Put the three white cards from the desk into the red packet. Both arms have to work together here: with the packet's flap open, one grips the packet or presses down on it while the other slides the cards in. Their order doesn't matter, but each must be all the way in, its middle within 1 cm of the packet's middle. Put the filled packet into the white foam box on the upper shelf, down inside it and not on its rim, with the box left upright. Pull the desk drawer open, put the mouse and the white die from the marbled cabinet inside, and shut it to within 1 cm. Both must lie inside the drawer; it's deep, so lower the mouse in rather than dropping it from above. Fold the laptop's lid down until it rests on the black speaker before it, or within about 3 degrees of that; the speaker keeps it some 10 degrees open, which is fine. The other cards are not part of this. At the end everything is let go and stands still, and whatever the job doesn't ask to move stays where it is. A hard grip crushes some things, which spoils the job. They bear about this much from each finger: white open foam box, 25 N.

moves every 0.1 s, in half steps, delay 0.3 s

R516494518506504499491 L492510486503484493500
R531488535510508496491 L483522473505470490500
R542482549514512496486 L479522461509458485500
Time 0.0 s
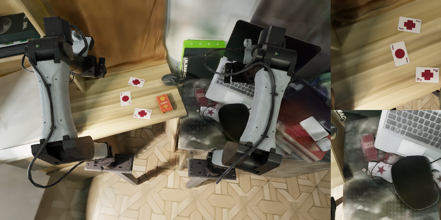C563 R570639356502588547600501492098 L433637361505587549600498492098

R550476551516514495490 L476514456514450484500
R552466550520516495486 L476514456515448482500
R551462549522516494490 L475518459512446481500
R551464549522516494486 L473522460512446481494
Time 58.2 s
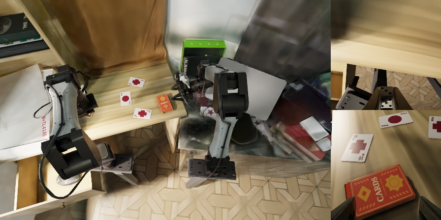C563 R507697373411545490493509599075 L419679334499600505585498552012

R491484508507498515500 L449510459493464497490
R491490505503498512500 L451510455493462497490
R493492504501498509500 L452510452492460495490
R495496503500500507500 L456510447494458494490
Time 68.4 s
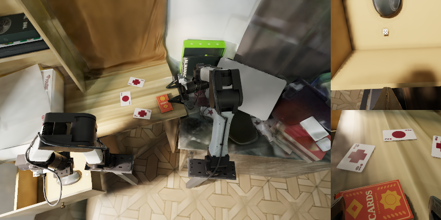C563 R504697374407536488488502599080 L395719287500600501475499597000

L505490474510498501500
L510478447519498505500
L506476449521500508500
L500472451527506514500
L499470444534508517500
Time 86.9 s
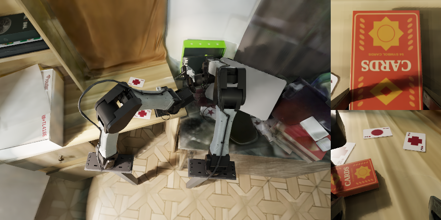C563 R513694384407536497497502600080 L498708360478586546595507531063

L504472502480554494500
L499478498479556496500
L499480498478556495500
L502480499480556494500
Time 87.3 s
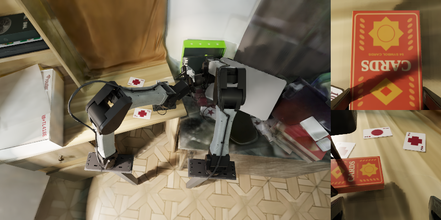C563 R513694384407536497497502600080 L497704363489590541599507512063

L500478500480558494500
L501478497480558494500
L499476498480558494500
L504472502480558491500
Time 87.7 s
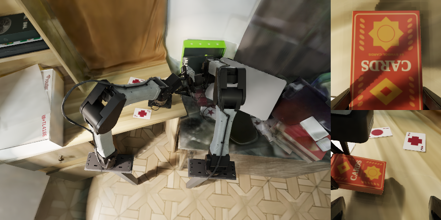C563 R513694384407536497497502600080 L494705364497595531599508487063

L505474501480558491500
L508478502479558489500
L510480505491558485500
L511484510501558478500
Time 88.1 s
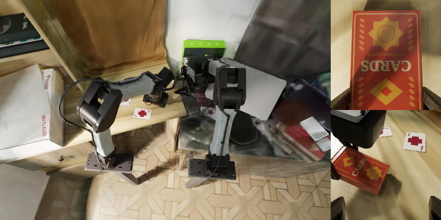C563 R513694384407536497497502600080 L489704365502598520593506463063

L508486509506558475500
L500484500509558476500
L502480499510558475500
L503478498512560474500
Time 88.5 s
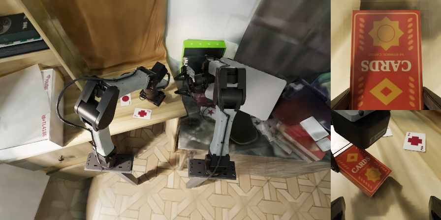C563 R513694384407536497497502600080 L487705367511598514581500441063

L505474497511560472500
L506472499513560471500
R486504485500496500500 L507470500515560470500
R473510472500492500500 L508470502516560469500
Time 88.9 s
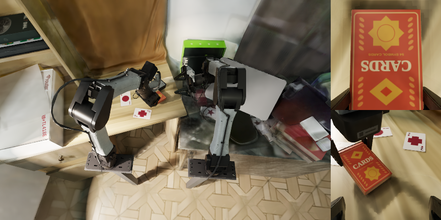C563 R513694384407536497497502600080 L483706368523596513564495423063

R464514461500490500500 L509468504517556471500
R460512454500488500500 L511468503517552471500
R464504456500490500500 L514470501515546475500
R475494471503492501500 L518474498511534479500
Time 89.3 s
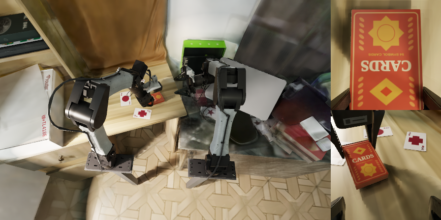C563 R512695383407536495496503600080 L480706369535593509542493410063

R480490475504494500500 L520478497509528480500
R481486476504494500500 L517480497506524482500
R479486473504494500500 L513482499504522484500
R477484474504494500500 L513484499504520484500
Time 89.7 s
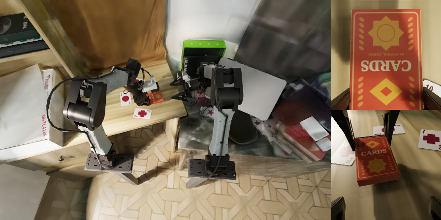C563 R508698379407535491492504600080 L479704370543590508526496403063

R480484475507494500500 L513482502504520484500
R480484475506494499500 L514480503504520484500
R482482478504494500500 L515480505504516484500
R487480482504496500500 L520476509505512485500
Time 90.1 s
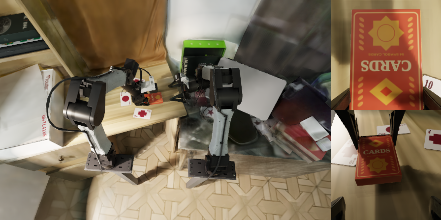C563 R506700376407535489490505599080 L478705369546589505518497402063

R490480487507496500500 L520474509506508487500
R492480486507498500500 L520474509504506488500
R490480487507498500500 L520474509503504489500
R492480486 L520474509503504489500
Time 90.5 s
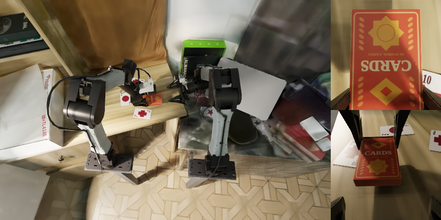C563 R505700375407535488489505599080 L477705369548588503512496401063

R493482493 L516478511503502489500
R497492495 L511486507502502492500
R498500497 L507492503
L503496501
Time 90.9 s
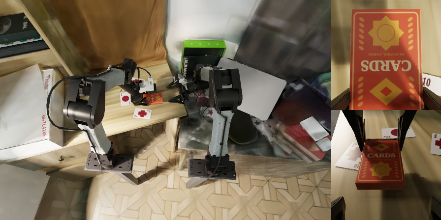C563 R504697374407536488488502599080 L479703370551586503511497401063

hold
hold
hold
R484506493499502494500 L498500501501500502490
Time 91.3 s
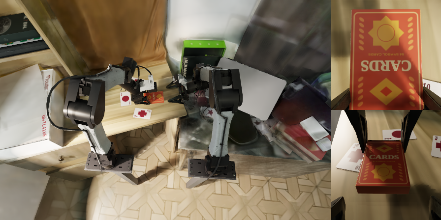C563 R504697374407536488488502599080 L480702370553585503510497401063

R468514487496504490500
R456518482491504489500
R455526483485504491500
R468528489483506492500
R477528493483506492500
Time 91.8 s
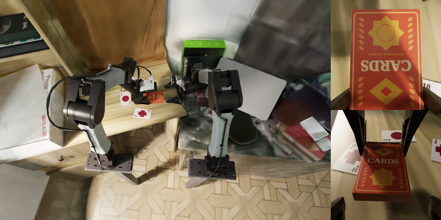C563 R499698373408537490487496599080 L480702370553585503510497401063

R491518496488506491500
R498514501491504494500
R504512502494504494500
R504510502497502495500
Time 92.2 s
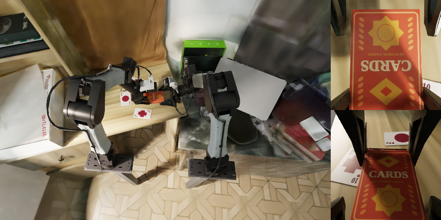C563 R493700371408538489488501599080 L480702370553585503510497401063

R504510502500502496460
R504510502500502496460
R503508501498500497479
R503508501498500497479
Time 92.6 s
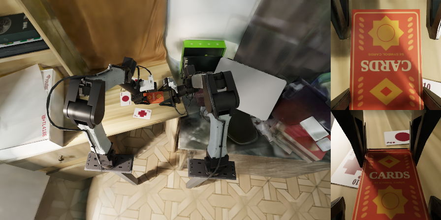C563 R493701371408538489489503599062 L480702369553585502510497401063

R504508502500500496479
R504508502 L499500503501498502530
R502508503 L499500503501498502530
R500504504 L499500503500498500518
R499500505
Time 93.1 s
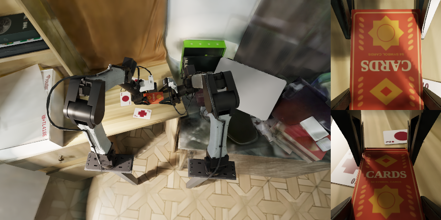C563 R494701371409539488489504599062 L480702370553585503510497401074

R499498505 L499478498
R498498504 L496462498
R498498504 L495454499
L493452500
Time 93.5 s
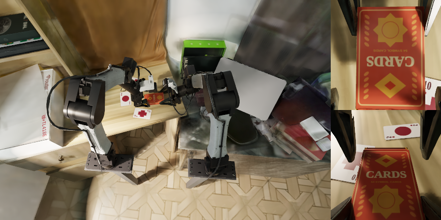C563 R494702371409541489490504599062 L479702370552586503510497401091

L494458501
L490468499
L486478497
L490482495
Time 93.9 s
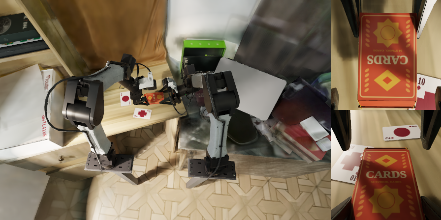C563 R494702372409541489489503599062 L478697370551586502511496401091

L490490495502504511500
L490494495500506526500
L485500498498506539460
L485510498498506546460
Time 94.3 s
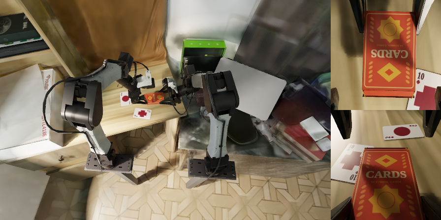C563 R494702371409541489489503599062 L476696370550586502512495401091

L486518497498502534460
L486522497495500522460
L489518493494498513460
L494514494494500509478
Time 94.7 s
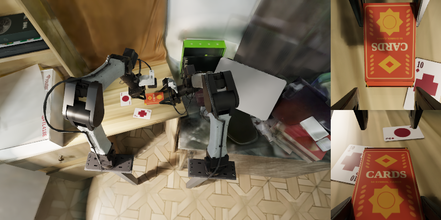C563 R494702371409540489489504599062 L475694371534594502509499400041

L498512492493500504500
L501512490495502503500
L502510492
L502508492
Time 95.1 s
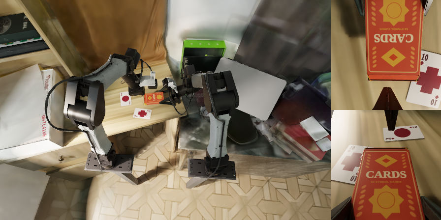C563 R494702371409540489489504599062 L474695371530595502511499401000

L500508493
L499506494
L499506494
L499504494
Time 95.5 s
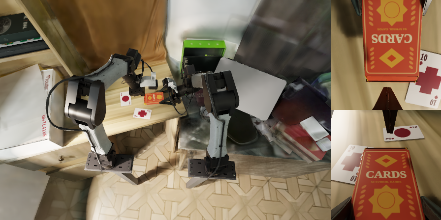C563 R494702371409540489489504599062 L474695371529596501510498400000

L499504494
L500504496
L500504496
L500504496
L500504496
L498504497
L499502498
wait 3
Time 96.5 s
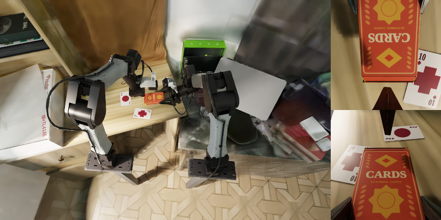C563 R494702371409540489489504599062 L474696370529596500510497401000

L504508500496500498500
L507516500
L511522498494500494500
L514522501496502493500
L514518501498502492500
L514516501499502494500
L512508500500500493500
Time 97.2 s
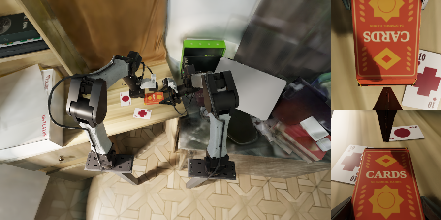C563 R494702371409540489489504599062 L474699369528596497510494401000

L511502503
L508500502
L507498503
L504500502
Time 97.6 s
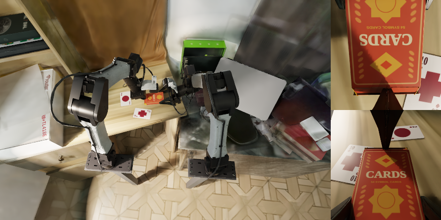C563 R494702371409540489489504599062 L474702369529596496509493401000

L499500503
L497502502
L497506502
L495512503
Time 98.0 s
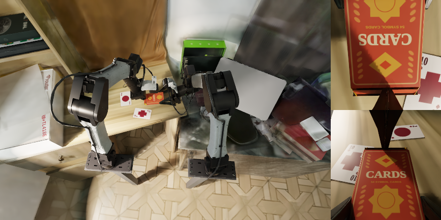C563 R494702371409540489489504599062 L474702369529596496509493401000

L495516503
L495518503
L495520503
L495518503
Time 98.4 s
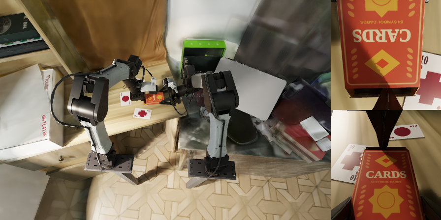C563 R494702371409540489489504599062 L474704368529595496509493401000

L493514504
L494506506
L497498507
L490460506
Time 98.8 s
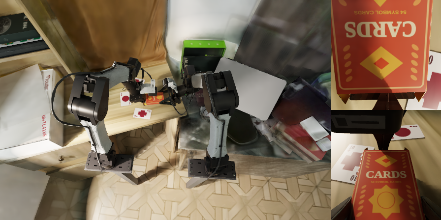C563 R494702371409540489489504599062 L473708368530595496509493401000

L481426507
L478420499510510496526
L484424500523520495526
L485438483523526495540
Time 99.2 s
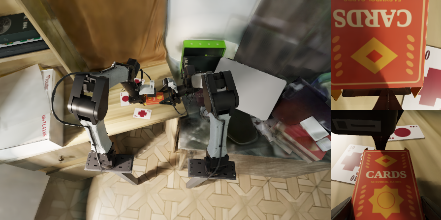C563 R494702371409540489489504599062 L470707364528595489510486401000

L482456474518524498527
L480472470513522502514
L483478484510514501500
L485478491510512501527
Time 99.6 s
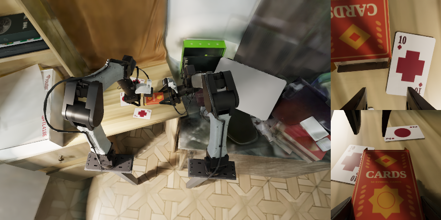C563 R494702371409540489489504599062 L468699361528596492500492400050

L485478491510510501527
L484478489510510501513
L485478491512510500500
L485478491510510501500
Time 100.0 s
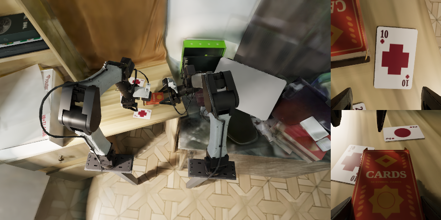C563 R494702371409540489489504599062 L467698357527596490492492401077

L485478491510508501500
L486480492510508501500
L489482497510504501500
L489484502509502499500
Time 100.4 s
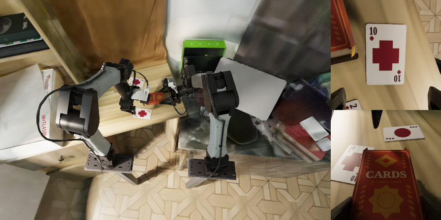C563 R494702371409540489489504599062 L465697355526596490487493401078

L491484505507500500500
L493484504509500499500
L494484506509500499500
L494484506509500499500
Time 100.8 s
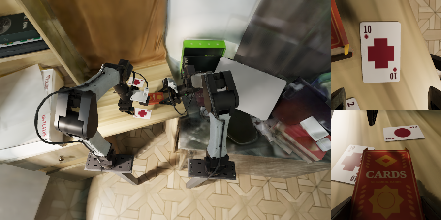C563 R494702371409540489489504599062 L465697354525596490485494401078

L494486506506500499500
L496492505
L498496504
hold
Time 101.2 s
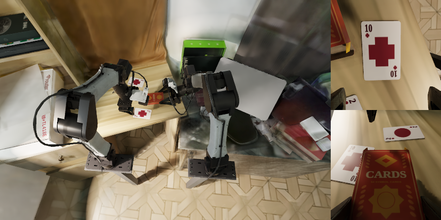C563 R494702371409540489489504599062 L464695354525596493485497401078

hold
hold
hold
L497520502
